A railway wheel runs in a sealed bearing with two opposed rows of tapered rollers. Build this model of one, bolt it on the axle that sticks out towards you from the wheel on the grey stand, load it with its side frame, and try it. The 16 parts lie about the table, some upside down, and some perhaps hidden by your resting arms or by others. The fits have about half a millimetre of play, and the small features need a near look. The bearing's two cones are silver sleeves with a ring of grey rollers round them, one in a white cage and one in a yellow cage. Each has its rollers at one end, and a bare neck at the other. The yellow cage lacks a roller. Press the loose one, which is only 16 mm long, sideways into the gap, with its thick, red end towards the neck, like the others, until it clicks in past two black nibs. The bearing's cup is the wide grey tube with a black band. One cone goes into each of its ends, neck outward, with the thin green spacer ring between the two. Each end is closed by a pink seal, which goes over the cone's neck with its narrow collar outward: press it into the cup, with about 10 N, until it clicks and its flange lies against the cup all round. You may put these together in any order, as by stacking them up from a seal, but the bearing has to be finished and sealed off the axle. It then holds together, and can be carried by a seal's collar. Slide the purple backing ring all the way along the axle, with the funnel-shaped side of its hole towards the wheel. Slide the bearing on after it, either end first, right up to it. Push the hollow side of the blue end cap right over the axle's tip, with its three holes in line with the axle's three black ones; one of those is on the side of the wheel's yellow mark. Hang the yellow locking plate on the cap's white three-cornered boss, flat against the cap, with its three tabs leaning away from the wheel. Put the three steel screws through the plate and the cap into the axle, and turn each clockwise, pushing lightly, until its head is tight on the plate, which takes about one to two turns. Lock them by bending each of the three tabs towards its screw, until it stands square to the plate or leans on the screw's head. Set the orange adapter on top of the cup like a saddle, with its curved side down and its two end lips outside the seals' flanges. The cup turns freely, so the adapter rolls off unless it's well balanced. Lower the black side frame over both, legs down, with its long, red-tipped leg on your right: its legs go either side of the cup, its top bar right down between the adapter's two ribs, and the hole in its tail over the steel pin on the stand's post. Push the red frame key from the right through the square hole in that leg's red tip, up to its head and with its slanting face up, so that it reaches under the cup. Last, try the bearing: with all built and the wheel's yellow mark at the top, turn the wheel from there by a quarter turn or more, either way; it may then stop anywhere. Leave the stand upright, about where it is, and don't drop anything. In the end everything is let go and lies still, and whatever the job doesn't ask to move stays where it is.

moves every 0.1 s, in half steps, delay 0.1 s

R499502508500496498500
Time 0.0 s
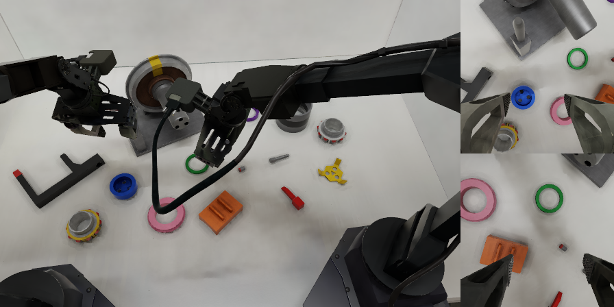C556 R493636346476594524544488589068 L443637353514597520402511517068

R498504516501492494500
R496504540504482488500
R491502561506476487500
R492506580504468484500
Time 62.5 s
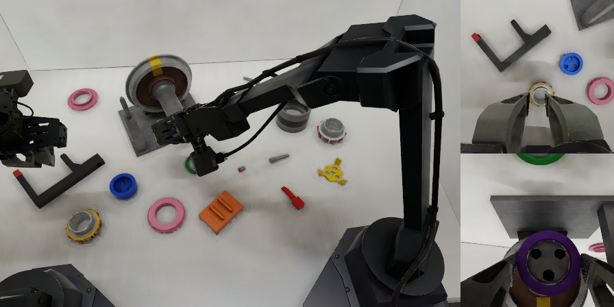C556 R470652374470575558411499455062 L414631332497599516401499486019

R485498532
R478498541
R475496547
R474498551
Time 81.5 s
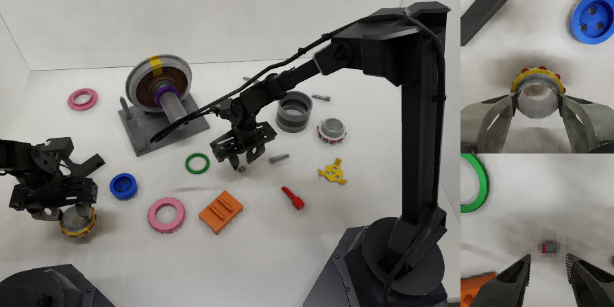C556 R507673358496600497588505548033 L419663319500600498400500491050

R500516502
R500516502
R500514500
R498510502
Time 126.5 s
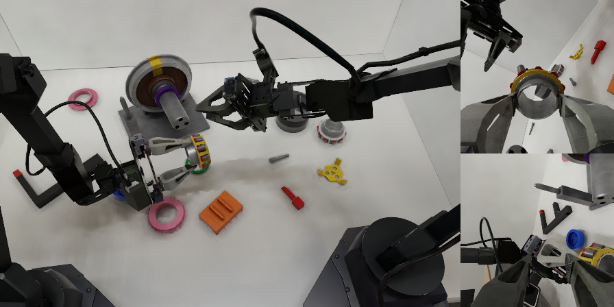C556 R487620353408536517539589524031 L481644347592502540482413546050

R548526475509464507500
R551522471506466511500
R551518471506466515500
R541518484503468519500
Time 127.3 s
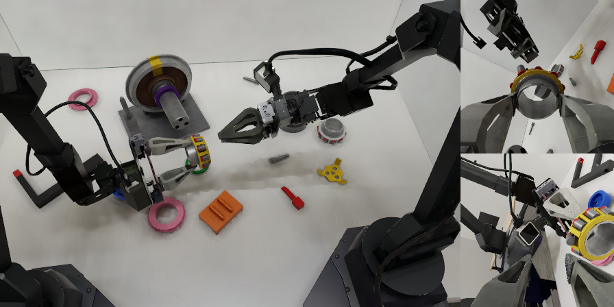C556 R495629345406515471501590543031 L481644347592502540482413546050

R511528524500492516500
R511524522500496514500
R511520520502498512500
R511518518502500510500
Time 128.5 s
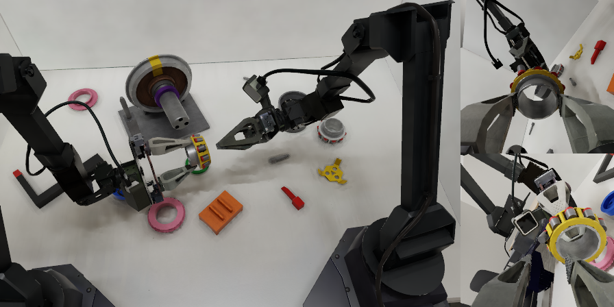C556 R494637347410500457480588542031 L481644347592502540482413546050

R514500512500508500500
R514498512500508500500
R513498510500506500500
R508498503
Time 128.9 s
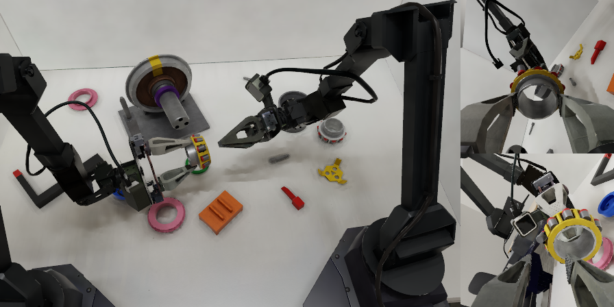C556 R495637349409500459481588543031 L481644347592502540482413546050

hold
hold
hold
hold
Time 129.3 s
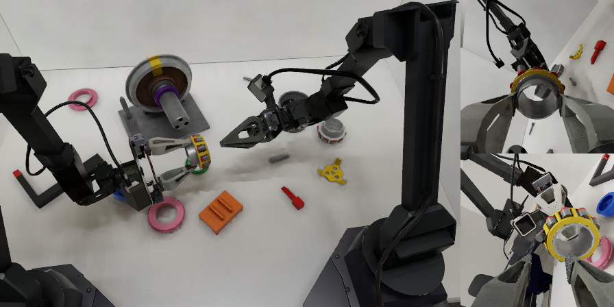C556 R496637349408500460481589542031 L481644347592502540482413546050

hold
hold
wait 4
R496500497500500500506
R494500497500500500506
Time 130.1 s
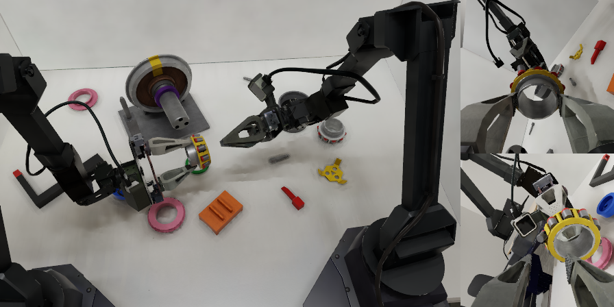C556 R496637349408500460481588543034 L481644347592502540482413546050

R488498498498502502500
R482496497
R475496492496500501500
R474498488
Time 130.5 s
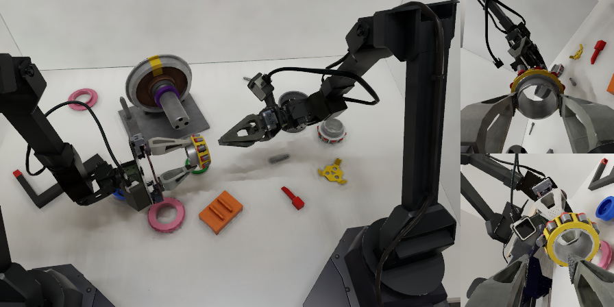C556 R495637349407499462481589543037 L481644347592502540482413546050

R472498486
R474500488496500499500
R481500489
R483500489
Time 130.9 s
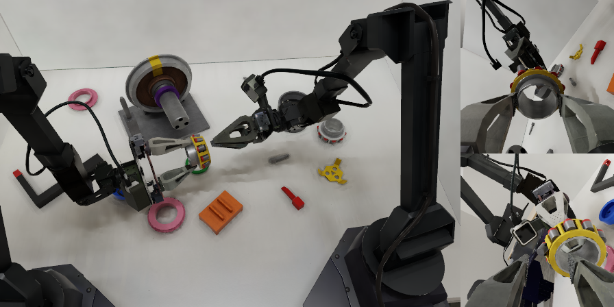C556 R491636348407498463481589542037 L481644347592502540482413546050

R483500491
R483500489
R483500489
R482500487
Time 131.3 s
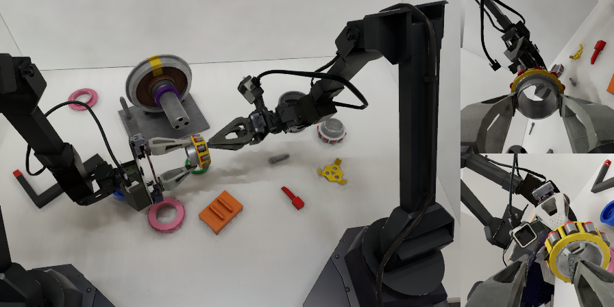C556 R489636347407498463482589542037 L481644347592502540482413546050

R483500491
R487500490
R491500493
R495500495
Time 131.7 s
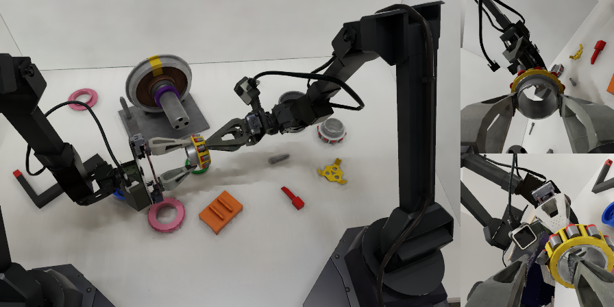C556 R487636347407498463482589542037 L481644347592502540482413546050

R495500495
R495500493
R497500495
hold
hold
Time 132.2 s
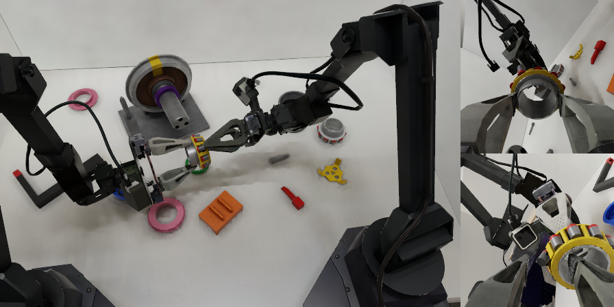C556 R487636346407498462482589541037 L481644347592502540482413546050

hold
R498500498
hold
R496502497
R496502497
R494502497
R496504499
R498504500
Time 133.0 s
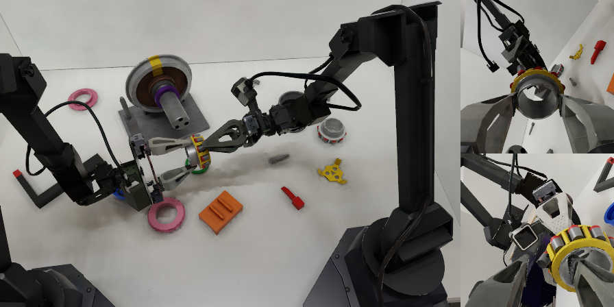C556 R486636345407498462481589541037 L481644347592502540482413546050

R498504500
R498506500500500500492
R498506502500500500492
R500506502500500500493
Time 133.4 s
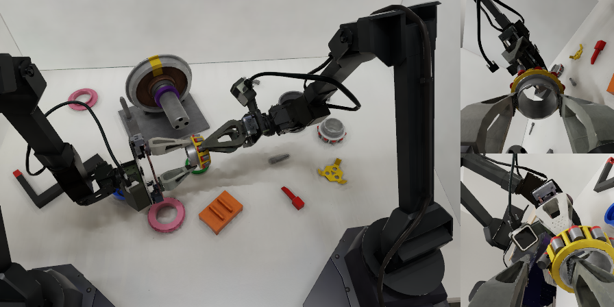C556 R486636345407498462481589541032 L481644347592502540482413546050

R500508502
R500506502500500500495
R499506504
R497506504500500500495
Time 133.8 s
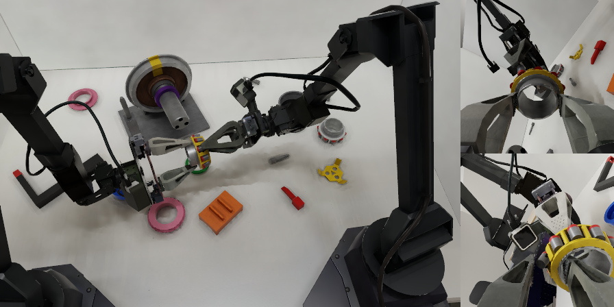C556 R486637345407498462482590540024 L481644347592502540482413546050

R499504504
R499502504502500500495
R499504504
R499502504
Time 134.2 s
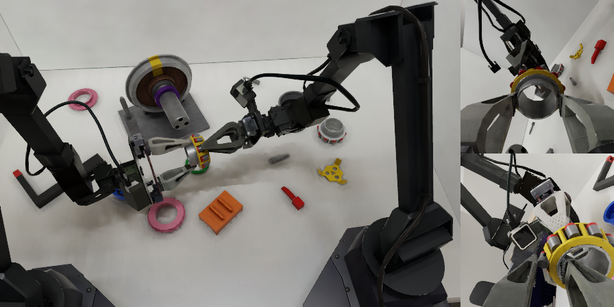C556 R485637345407498462482590540020 L481644347592502540481413546050

hold
hold
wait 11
R500498500500500500494
R500498500498500500494
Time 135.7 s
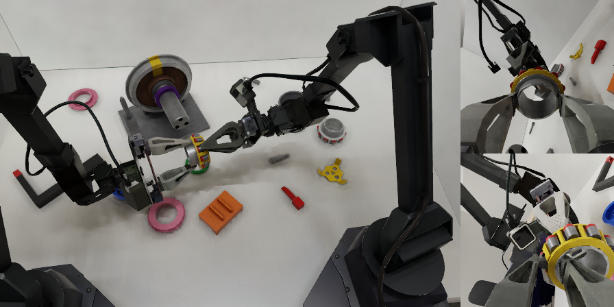C556 R485637346407498462481589541018 L481644347592502540482413546050

R500498498500500500494
R500498500498500500494
R500500498498500500494
R500498500500500500504
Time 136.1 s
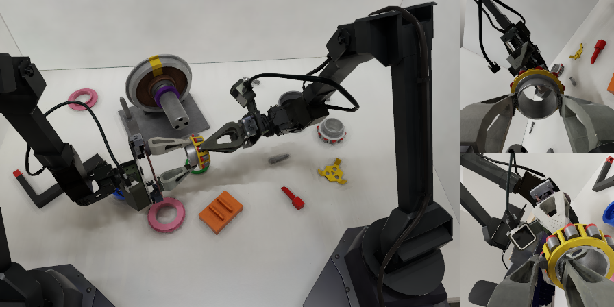C556 R485637346407498462481589541017 L481644347592502540482413546050

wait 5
R500498498500500500509
hold
R500500500
hold
R500502502500500500514
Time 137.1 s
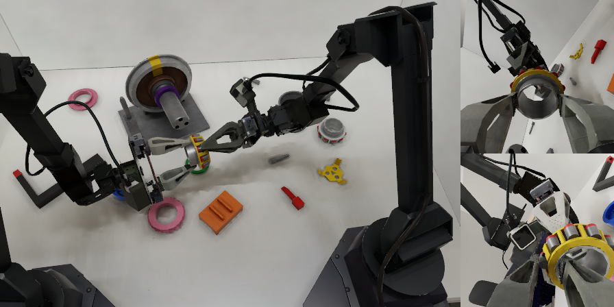C556 R485637346407498462482589541017 L481644347592502540481413546050

R500504502
R499506504500500500496
R499506506500500500490
R499508508
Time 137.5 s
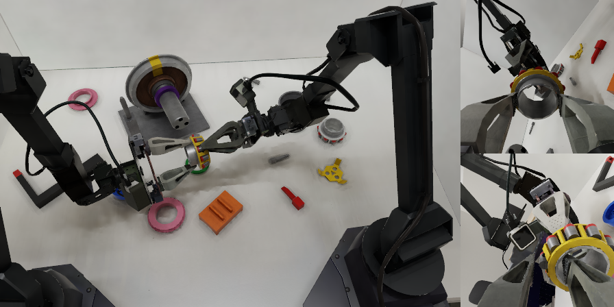C556 R485637346407498462481589541023 L481644347592502540482413546050

R499510508
R499510508
R501512508
R501514508
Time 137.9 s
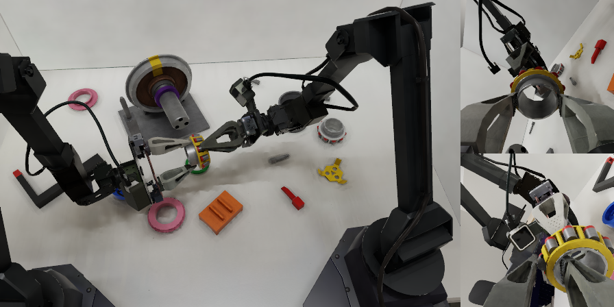C556 R485638346408498462481589541020 L480644347592502540481413546050

R503514509
R501510506
R501512508
R501512508
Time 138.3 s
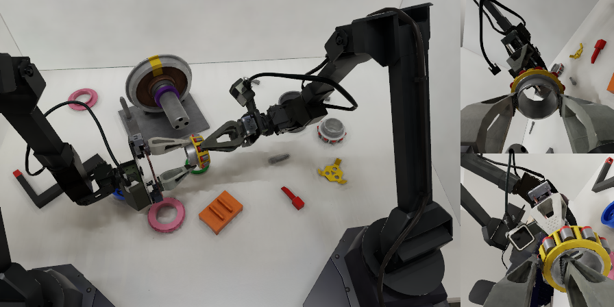C556 R485638347408498462481589541020 L480644348592502540482413546050

R501512506
R501512506
R503512505
R501510504
R503510507
R501508504 L502496498
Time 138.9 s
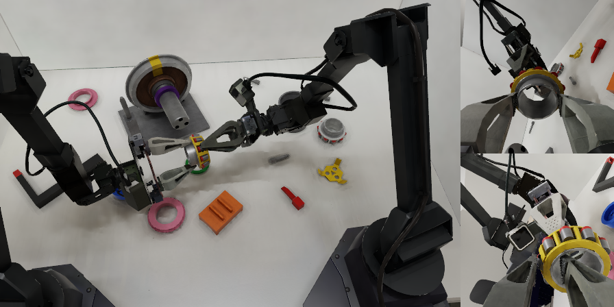C556 R485638347408497461480589540021 L480644348592502540482413546050

R503506505 L503496496
R503506507 L502496498
R501506504 L502498498
R501506504 L502496498
R501506504 L500496498
R503506505 L502496498
R501506504
R501506504 L502496498
R503506505
R501506504 L502496498
R501506504
R504504503500502498505
R504504503500502498505
R506502499
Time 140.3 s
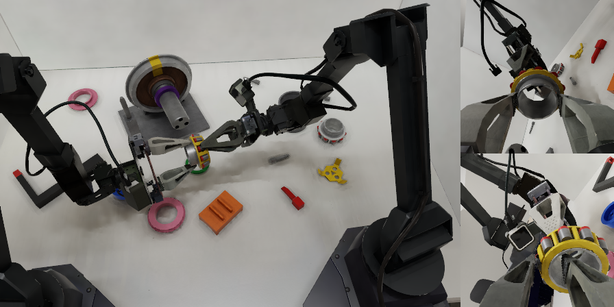C556 R485638347408497461480589540027 L481644347592501540481413546050

R507500495502502498500
R507500491512502502500
R510500489519504507500
R510502489531504511500
